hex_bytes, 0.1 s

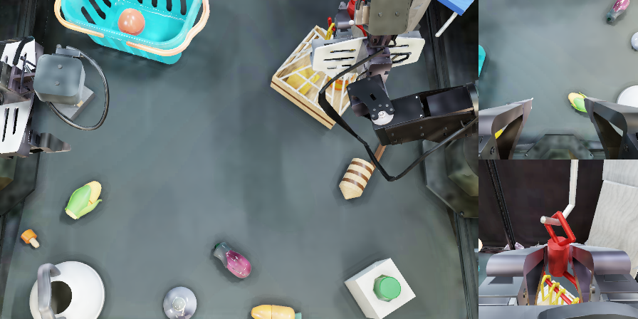R 172 590 411, -7 24 97, 100 -1 7, 18. L -246 607 240, 34 94 0, 0 1 -100, 61. Camera 848, 0 96 29, 100 0 0

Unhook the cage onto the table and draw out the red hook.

80D7FF7FA800800800FFF800800800800800800000
